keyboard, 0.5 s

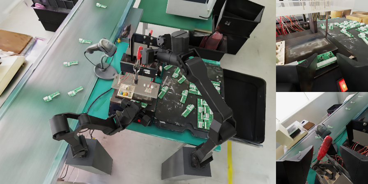R 47 549 521, -71 38 60, 71 42 57, 50. L 43 848 395, 60 35 72, 77 2 -64, 34. Camera 942, 2 87 50, 100 -2 0

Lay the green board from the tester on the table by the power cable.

R> x1 L> a3 f1 s6 x7
